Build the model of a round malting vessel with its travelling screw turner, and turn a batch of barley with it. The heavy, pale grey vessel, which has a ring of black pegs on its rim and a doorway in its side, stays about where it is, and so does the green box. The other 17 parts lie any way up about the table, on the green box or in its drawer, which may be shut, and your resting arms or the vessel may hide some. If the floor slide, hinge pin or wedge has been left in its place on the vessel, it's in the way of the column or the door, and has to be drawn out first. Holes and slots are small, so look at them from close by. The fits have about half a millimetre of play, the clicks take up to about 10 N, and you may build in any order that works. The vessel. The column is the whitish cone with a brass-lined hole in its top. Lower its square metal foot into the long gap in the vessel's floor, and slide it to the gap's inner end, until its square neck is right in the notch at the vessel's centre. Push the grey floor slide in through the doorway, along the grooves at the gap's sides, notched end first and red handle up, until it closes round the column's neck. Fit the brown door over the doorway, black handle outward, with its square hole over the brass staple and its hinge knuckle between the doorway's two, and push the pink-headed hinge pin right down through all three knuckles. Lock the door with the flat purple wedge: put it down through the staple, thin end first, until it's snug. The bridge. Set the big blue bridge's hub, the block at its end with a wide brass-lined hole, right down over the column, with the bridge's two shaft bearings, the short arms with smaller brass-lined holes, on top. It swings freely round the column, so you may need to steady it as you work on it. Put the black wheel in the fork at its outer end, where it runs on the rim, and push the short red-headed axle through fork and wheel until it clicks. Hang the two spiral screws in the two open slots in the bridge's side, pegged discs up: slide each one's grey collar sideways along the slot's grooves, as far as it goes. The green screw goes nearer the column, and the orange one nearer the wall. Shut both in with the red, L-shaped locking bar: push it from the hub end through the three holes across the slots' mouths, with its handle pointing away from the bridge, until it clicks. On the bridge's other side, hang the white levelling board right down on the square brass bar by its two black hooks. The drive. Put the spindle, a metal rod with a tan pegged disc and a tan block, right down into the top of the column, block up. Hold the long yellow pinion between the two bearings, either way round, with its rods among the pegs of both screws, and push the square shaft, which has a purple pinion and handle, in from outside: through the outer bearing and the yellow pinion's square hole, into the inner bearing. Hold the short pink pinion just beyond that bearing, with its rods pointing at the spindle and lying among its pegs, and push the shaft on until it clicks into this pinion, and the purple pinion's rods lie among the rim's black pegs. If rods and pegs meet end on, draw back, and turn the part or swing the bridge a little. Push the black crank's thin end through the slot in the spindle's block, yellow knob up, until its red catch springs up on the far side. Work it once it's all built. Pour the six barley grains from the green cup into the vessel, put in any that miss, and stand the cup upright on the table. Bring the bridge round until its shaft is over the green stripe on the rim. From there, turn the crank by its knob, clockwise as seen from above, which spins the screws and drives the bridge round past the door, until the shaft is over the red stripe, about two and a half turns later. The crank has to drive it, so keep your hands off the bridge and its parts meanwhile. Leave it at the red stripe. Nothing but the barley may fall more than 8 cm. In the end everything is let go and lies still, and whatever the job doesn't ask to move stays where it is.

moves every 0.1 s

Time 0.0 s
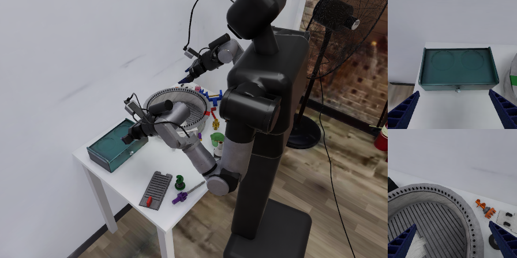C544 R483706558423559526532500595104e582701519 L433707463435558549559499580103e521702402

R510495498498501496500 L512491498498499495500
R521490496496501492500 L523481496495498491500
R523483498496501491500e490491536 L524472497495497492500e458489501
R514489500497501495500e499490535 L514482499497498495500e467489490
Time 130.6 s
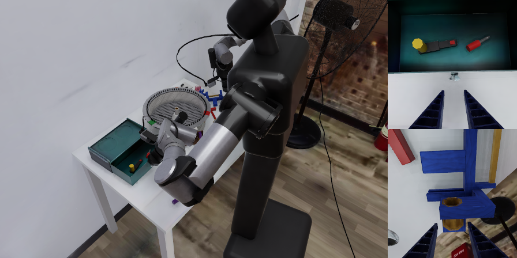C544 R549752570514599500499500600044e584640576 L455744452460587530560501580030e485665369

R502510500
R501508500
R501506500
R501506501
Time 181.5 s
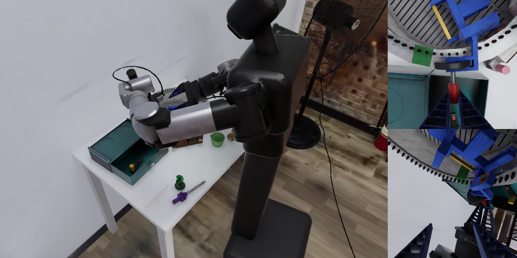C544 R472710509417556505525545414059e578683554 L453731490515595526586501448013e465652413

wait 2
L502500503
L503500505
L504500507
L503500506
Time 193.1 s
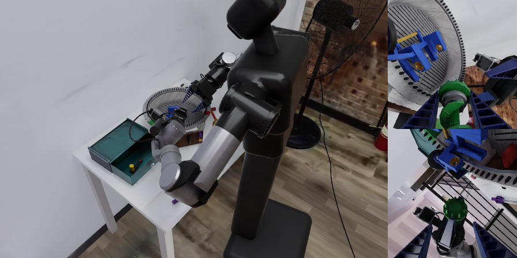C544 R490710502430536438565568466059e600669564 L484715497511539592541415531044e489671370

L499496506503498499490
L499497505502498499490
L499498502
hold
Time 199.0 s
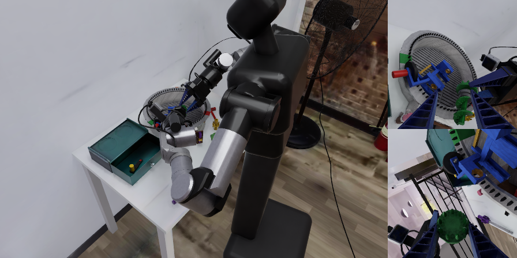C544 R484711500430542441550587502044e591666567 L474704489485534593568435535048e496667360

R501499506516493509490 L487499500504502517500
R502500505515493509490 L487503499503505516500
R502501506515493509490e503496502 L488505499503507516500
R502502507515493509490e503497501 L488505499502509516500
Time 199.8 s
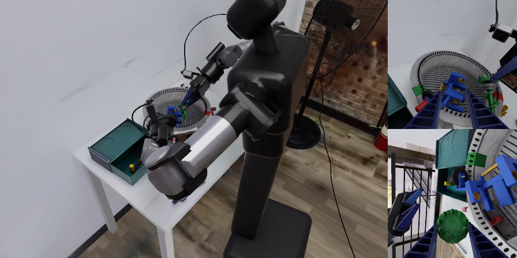C544 R485711506429549450520583552044e592660570 L465706490499521598595470508039e479651368

R503502505515494508490 L489509498497514512500
R503503505515494508490 L487509498496514512500
R503504506516494508490 L488508500495514511500
R503504507516495508490 L489509500493514510500
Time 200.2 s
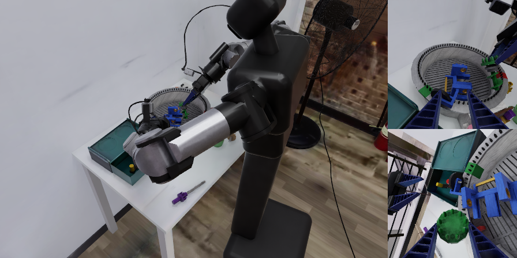C544 R485712509427551455505570571044e593659570 L461709489516528595598486488039e472644377

R502503507516495509490 L489509500492514510500
R503504506516495508490 L489510500491513510493
R503504505516495508490 L489510500490512509493
R502503505516495508490 L490512499489512509500
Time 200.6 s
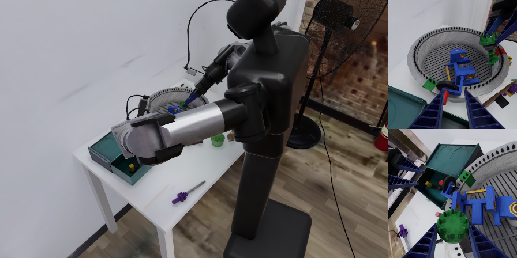C544 R486713512423553463492549587044e596661569 L457714489529543586595496470032e466638388

R502504505516495508490 L489513499488512509500
R502505505516496508490 L490515500487510508500
R503506505516496507490 L490516500486509508500
R503507505516496507490 L491518499485509508500e495497525
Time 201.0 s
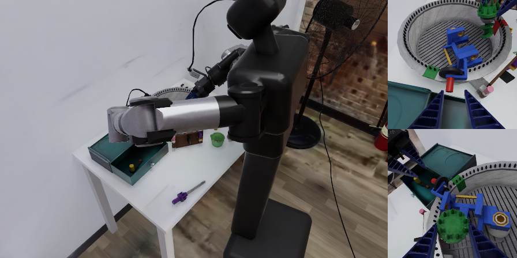C544 R487715515419552471481523595044e599664567 L454721488534563570590499457032e463634399

R502509506516496507490e512516487 L490518499485509509500e497500524
R503520504515497506490e513521483 L494508503493505505500
R502526505513498505490 L498500503
R504531501506499502490
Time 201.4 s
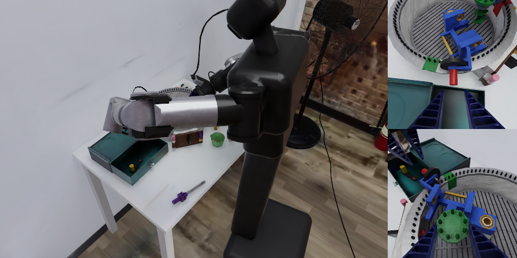C544 R487722518416550479476501597044e603671561 L452724488534571562587500451032e463634404

R502527499
R502523499 Le501508494
R502513499 Le501509494
R502512499 L499499501
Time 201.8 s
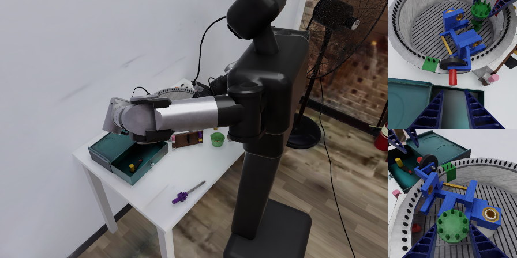C544 R487730518416550479476501597044e604675558 L452724488534571562587500451032e463636403

R501512498
R502512498
R501510498
R501509498
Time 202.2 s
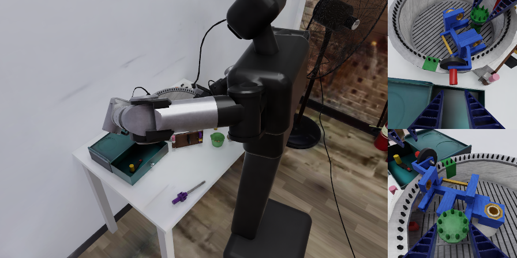C544 R487733518416550479476501597044e604676557 L452724488534571561587500451032e463636403

R501508498
R502507498
R502508498
R501507498
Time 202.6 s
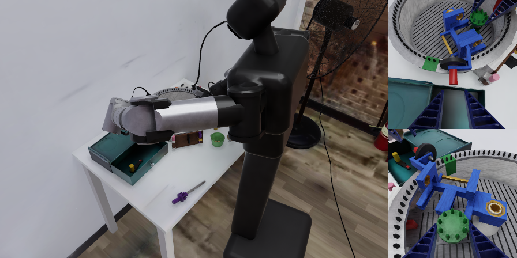C544 R487736518416550479476501597044e604677556 L452724488534571561587500451032e463637403

R501504498
R501502498
R501501498
R501501498
R501501498
R501501498
hold
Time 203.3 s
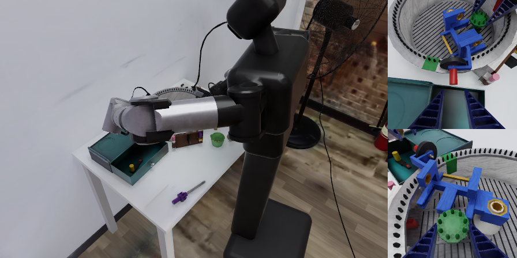C544 R487736517416550479476501597044e604677556 L452724488534571561587500451032e463637403

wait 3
L502505505
L504509508
L505510509
R500501500501500500490 L503508506
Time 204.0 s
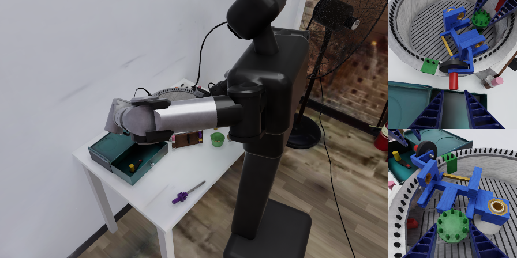C544 R487736517416550479476501597044e604678556 L453727490534571561587500451032e463639405

L502505504
L502504504
L502505505
L503505505
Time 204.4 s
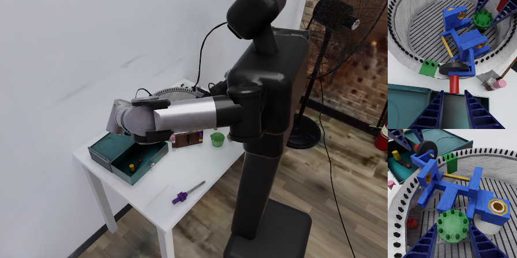C544 R487736517416550479476500597044e604678555 L454729492534571561587500451032e463640406

L503505504e501507499
L502505504e501507499
L503502505
L502501503
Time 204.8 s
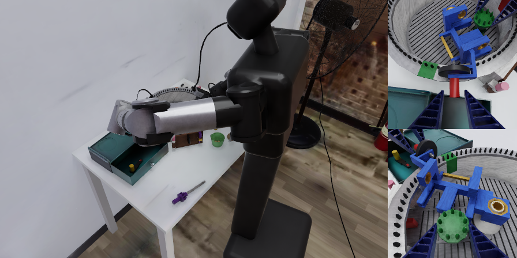C544 R487737517416550479476500597044e604678555 L454731493534571561587500451032e463642406

hold
hold
hold
L501500501501500500468
L500500501501500500468
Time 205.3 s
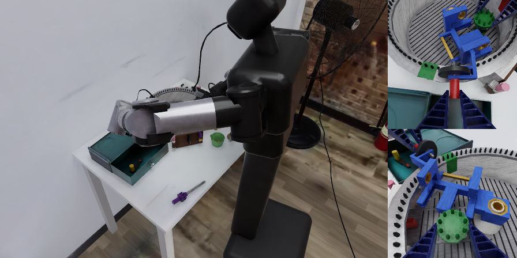C544 R487737517416550479476500597044e604678555 L454731493534571562587501451015e463642406

L501500500500500500483
L500499500500500500488
L500499500500500500488
L500500500500500500488
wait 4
R497500500499500501490
R495500501
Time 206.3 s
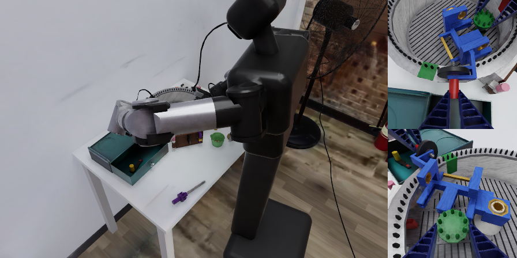C544 R487737517416550479476500597044e604678555 L455731493534571562587501451013e463642406

R494500501498500501490
R495499500
R498500500
hold
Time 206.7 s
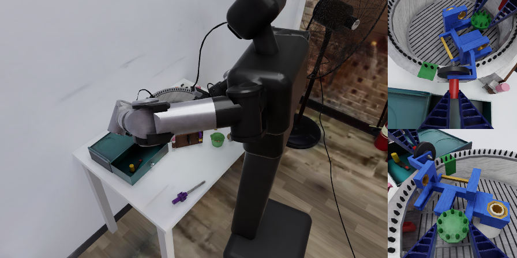C544 R486737518415549478476502597044e603678555 L455731493534571562587501451013e463642406

hold
hold
hold
R499499499
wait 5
R497499500
R495499500
R495499501
R494499501 L503500500
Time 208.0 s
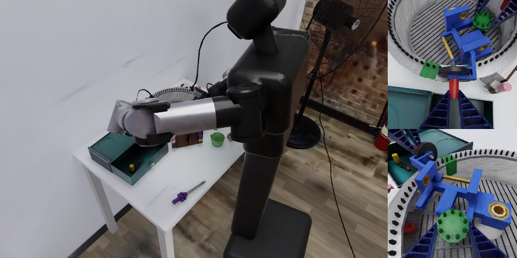C544 R485737517416549478476502597044e602678556 L454731493533571562588501452013e463642406

R492499502 L503500500
R492499502 L503500500
R493499502 L504500500
R494499502 L505500500
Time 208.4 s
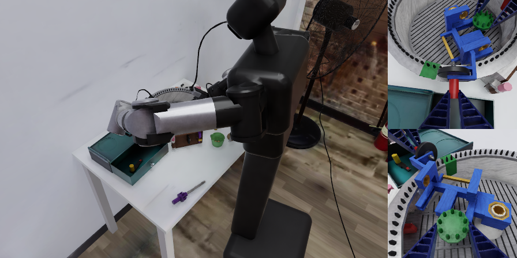C544 R484737517416549478476503597044e602678556 L453731493533571562588501452013e463642406

R494499502 L505500500
R494499502 L505500500
R494499502 L505500500
R494499502 L505500500
R494499502 L505500501
R495499502 L505500501
R495499502 L505500501
R495499502 L505500501
R495499502 L505500501
R495499502 L505500501
R495499502 L505500501
R496499501501502501490 L505500501
R498499500501503502490 L505500501
R498497500 L505500501
R498496500 L505500500
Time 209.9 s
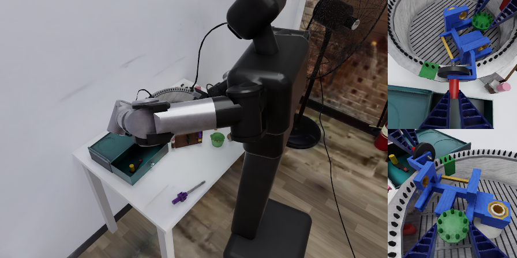C544 R484737517415549480478501598044e603680554 L453731493533571562588501452013e463642406

R498497500 L504500501
R497498500 L503500501
R497499500 L503500501
R497500500 L502500501
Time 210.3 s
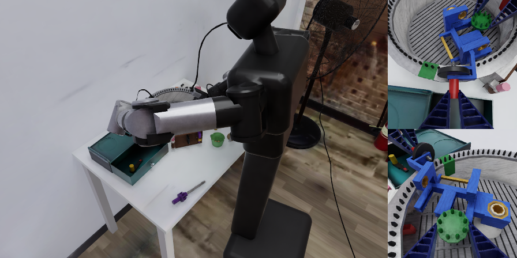C544 R484737517415549480478501598044e603680554 L454731493533571562588501452013e463642406

R497499500 L503500501
R497498500 L503500501
R495498500 L503500501
R493498500 L503500501
R491498501 L503500501
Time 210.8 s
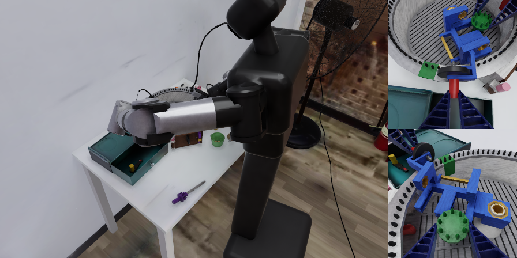C544 R484737517415549480478502598044e603680554 L454731493533571562588501452013e463642406

R490498501 L503500501
R490498501 L503500501
R490498501 L503500501
R490498501 L503500501
R490498501 L503500501
R490498501 L503500501
R490498501 L503500501
R490498501 L503500501
R490498501 L503500501
R490498501 L503500501
R490498501 L503500501
R490498501 L503500501
R490498501 L503500501
R490498501 L503500501
R492498500 L503500501
R495498500 L503500501
R496498500501499501490 L503500501
R498498500 L503500501
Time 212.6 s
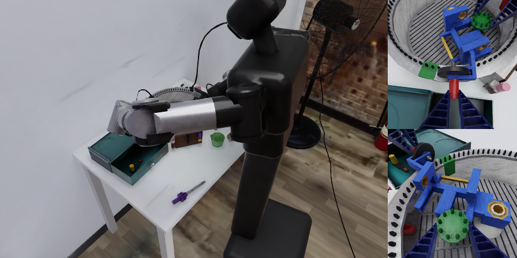C544 R484737517415549480478502598044e602680554 L454731493533571562588501452013e463642406

R501498500 L503500501
R502498500500499502490 L503500501
R501498500 L502500501
R500499502
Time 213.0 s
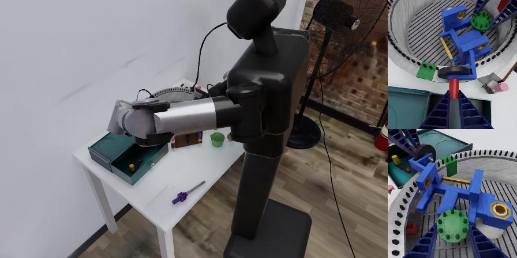C544 R485737516415548479477502597044e603680554 L454731493534571562587501451013e463642406

R500499502
R500499502
R500499502
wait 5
R500500501500499499490
R500500502500498499490
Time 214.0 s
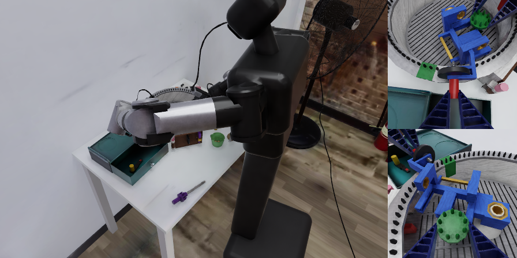C544 R485736517415548478476501597044e603679555 L454731493534571562587501451013e463642406

hold
R501502500
R501502500
R501502500
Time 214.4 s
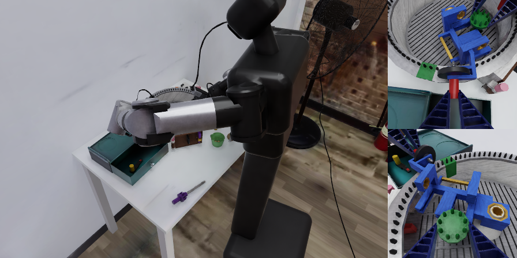C544 R485736517415548478475501597044e602678556 L454731493534571562587501451013e463642406

hold
hold
hold
R498501500
R495501501
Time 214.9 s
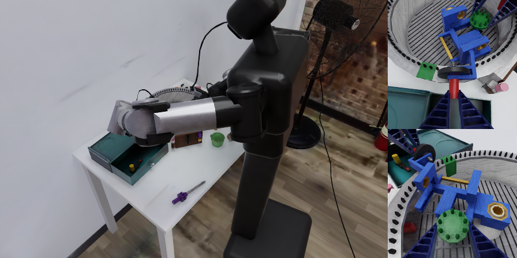C544 R484736517415548478475502597044e602678556 L454731493534571562587501451013e463642406

R494500501499499500490
R493500502 L502500501
R493501502 L503500501
R493501502 L503500501
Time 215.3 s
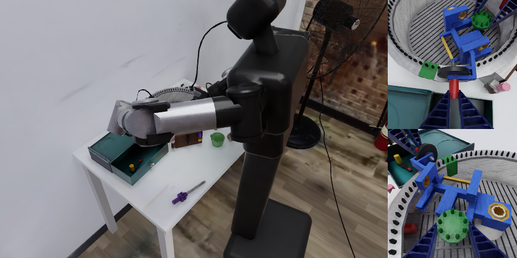C544 R484736517416548476474503597044e601677557 L454731493533571562588501452013e463642406

R493501502 L503500501
R493501502 L503500501
R493501502 L503500501
R493501502 L503500501
R493501502 L503500501
R493501502 L503500501
R493501502 L503500501
R493501502 L503500501
R493501502 L503500501
R493501502 L503500501
R493501502 L503500501
R496501501501502501490 L503500501
R498501500501503501490 L503500501
L503500501
R498500501 L503500501
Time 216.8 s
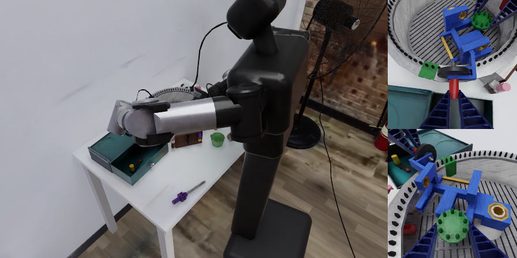C544 R484737517415548478476501597044e602679555 L454731493533571562588501452013e463642406

R498499501 L503500501
R498498501 L503500501
R498499501 L503500501
R498500501 L503500501
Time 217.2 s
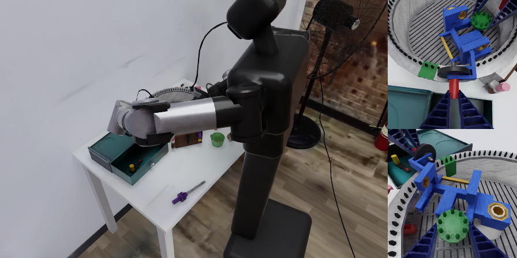C544 R484737517415548478476502597044e602679555 L454731493533571562588501452013e463642406

R498501501 L503500501
R498502501 L503500501
R498503501 L503500501
R498503501 L503500501
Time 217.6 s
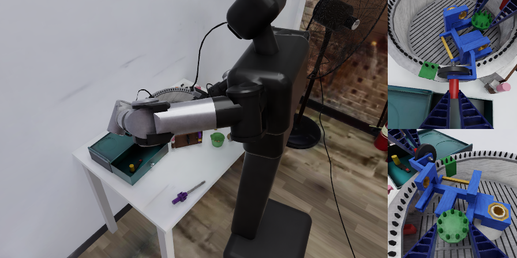C544 R484737517415548478476502597044e602679555 L454731493533571562588501452013e463642406

R498502501 L503500501
R498501501 L503500501
R496501501 L503500501
R494501501 L503500501
R493501501 L503500501
R491501502 L503500501
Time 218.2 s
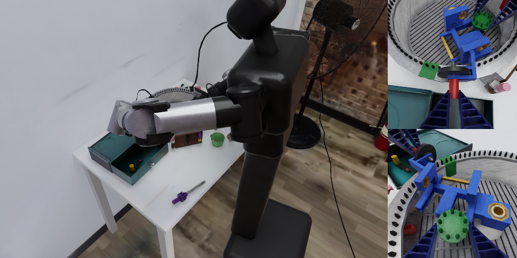C544 R484737517415548478476502597044e602679555 L453731493533571562588501452013e463642406

R491501502 L503500501
R492501502 L504500500
R492501502 L504500500
R492501502 L504500500
R492501502 L504500500
R492501502 L504500500
R492501502 L504500500
R492501502 L504500500
R492501502 L504500500
R492501502 L504500500
R492501502 L504500500
R492501502 L504500500
R492501502 L504500500
R494501501 L504500500
R496501501 L504500500
R497501501 L504500500
R500501501 L504500500
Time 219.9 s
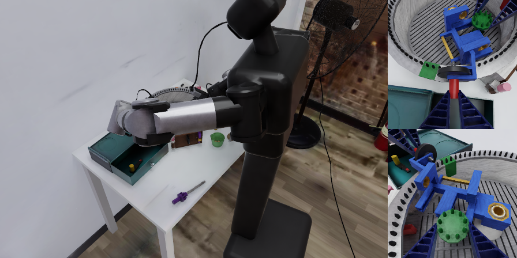C544 R484737517415548478476502597044e602679555 L453731493533571562588501452013e463642406

R502501501 L504500500
R503501500 L504500501
R502501500 L502500501
hold
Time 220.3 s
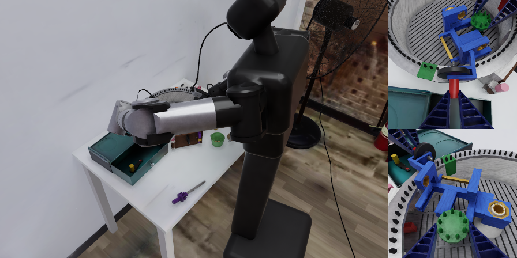C544 R485737517415548478476502597044e603679555 L454731493534571562587501451013e463642406

hold
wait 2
R500500501500499501490
hold
hold
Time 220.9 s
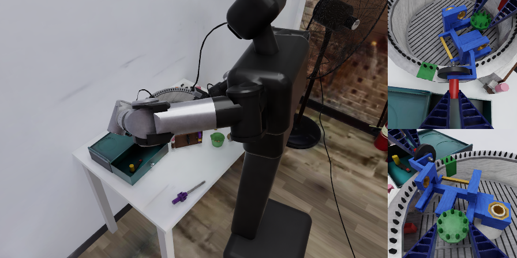C544 R485737517415547478476502597044e603679555 L454731493534571562587501451013e463642406

hold
hold
hold
R500500500501499500490
hold
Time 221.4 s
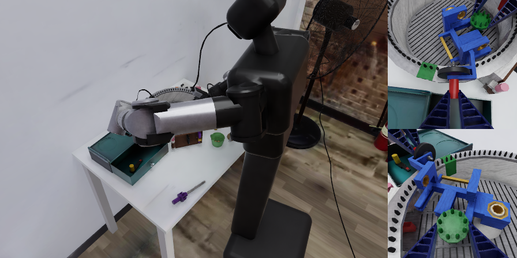C544 R485737517415548478475501597044e603679555 L454731493534571562587501451013e463642406

hold
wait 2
R498499500
R495499501
R495499501
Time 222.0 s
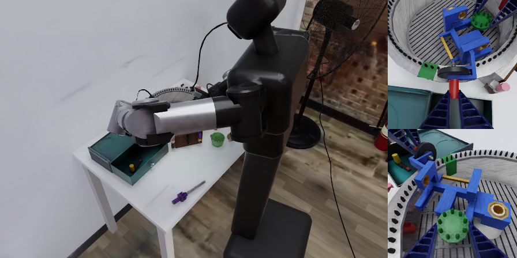C544 R485737517415548477475501597044e602678556 L454731493533571562588501452013e463642406

R494499501 L502500501
R500500500
R500500500500500500490 L502500501
R502501500
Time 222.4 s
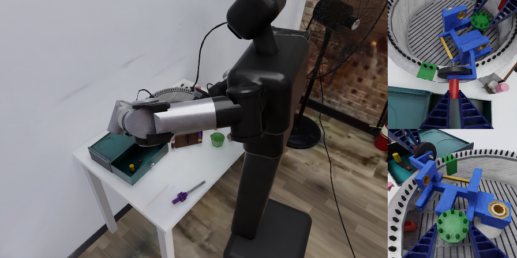C544 R485737517415548477475501597044e602678556 L454731493534571562587501451013e463642406

R503500499
R502500499e502500499
hold
hold
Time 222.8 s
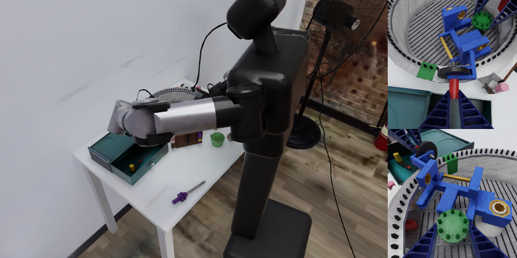C544 R486737517415548477475501597044e603678555 L454731493534571562587501451013e463642406

R500498501
R500497501500501501490
R500497501
hold
R499498500
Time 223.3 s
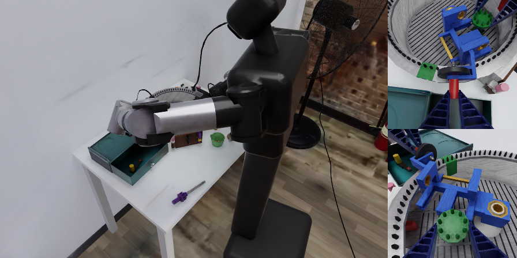C544 R486736517415548478475501597044e604678555 L454731493534571562587501451013e463642406

R500498500
R500499500
R500501500
R500502501
